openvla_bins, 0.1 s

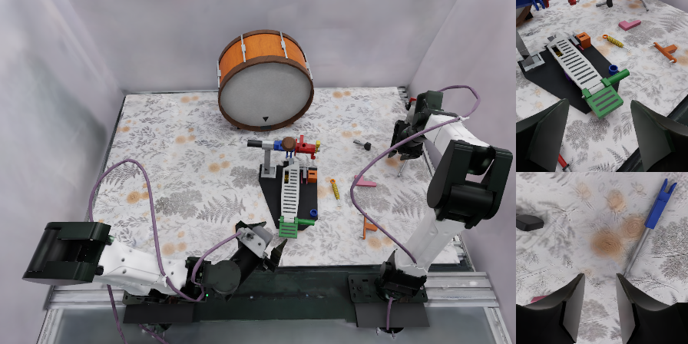R 451 -58 938, 11 12 99, 96 24 -14, 32. L 38 154 726, 64 -62 45, 76 55 -34, 66. Camera 853, -2 -51 -86

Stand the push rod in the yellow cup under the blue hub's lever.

135 127 130 130 133 135 92 128 128 128 128 128 128 190
